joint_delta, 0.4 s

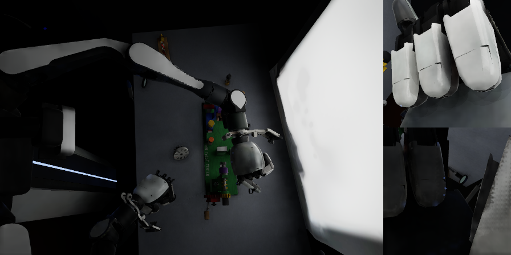R joints -63 -60 23 -146 -52 37, 257 -129 57, 1 0 -100, -65 -76 -1, 49, tips 31 109 71, 35 35 77, 22 72 5, 35 72 -11, 50 70 -24. L joints 18 -108 127 77 -64 36, 573 -83 152, 4 -34 -94, -16 -93 33, 92, tips 28 -133 75, 33 -13 79, 19 -71 12, 34 -70 -2, 41 -78 -26. Camera 358 -130 866, 3 29 -96, 99 -11 0

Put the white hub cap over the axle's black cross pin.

R470454544479482512497t500500500i500500500 L500500500500500500502t500500500i500499500
